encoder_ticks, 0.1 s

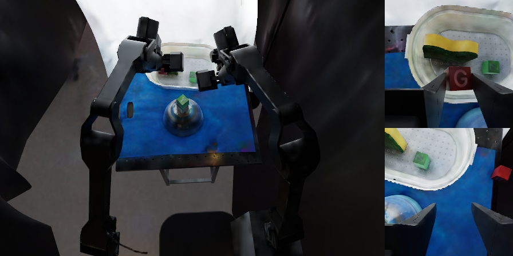R joints 16 116 103 -52 3 7, 473 -126 128, 41 6 -91, 15 -99 0, 46. L joints -16 135 127 -50 3 -11, 558 77 117, 49 -20 -85, -15 -98 15, 28. Camera -15 -3 817, 42 -2 -91, -6 -100 -1
2228,3370,3216,1458,2084,2125,46,1863,3586,3495,1479,2083,1925,28

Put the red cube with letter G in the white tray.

2161,3432,3245,1498,2116,2186,50,1824,3623,3504,1493,2070,1945,14
